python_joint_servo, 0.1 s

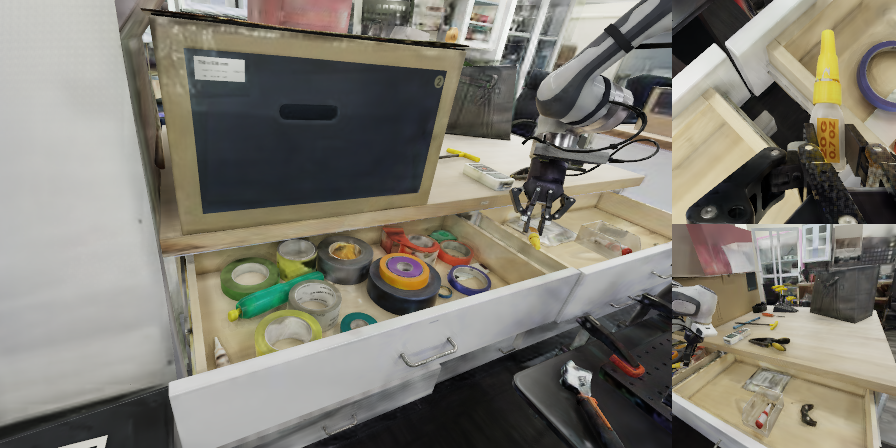R joints -29 21 19 -130 12 124 27, 422 -13 -18, -37 35 -86, 72 70 -2, 26. Camera 33 704 313, 78 -41 -48, -42 -90 9
arm.servo_j([-0.505, 0.371, 0.327, -2.261, 0.201, 2.163, 0.465])
arm.gripper.move(0.026)

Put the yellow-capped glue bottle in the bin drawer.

arm.servo_j([-0.533, 0.416, 0.287, -2.199, 0.126, 2.140, 0.355])
arm.gripper.move(0.000)
